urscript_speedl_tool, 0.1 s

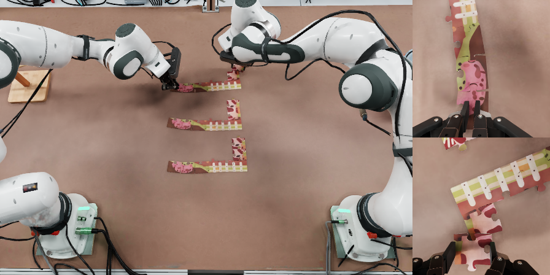R 126 1000 712, 2 100 0, -95 2 30, 51. L -148 1022 628, 37 93 -4, -9 0 -100, 12. Camera 1038, -1 94 35, 100 2 0

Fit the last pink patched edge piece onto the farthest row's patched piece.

speedl(in_tool([-0.026, 0.017, 0.002, 0.00, -0.02, -0.55]), a=5) # right
rq_move(141) # right
speedl(in_tool([0.000, 0.000, 0.000, 0.00, 0.00, 0.00]), a=5) # left
rq_move(220) # left
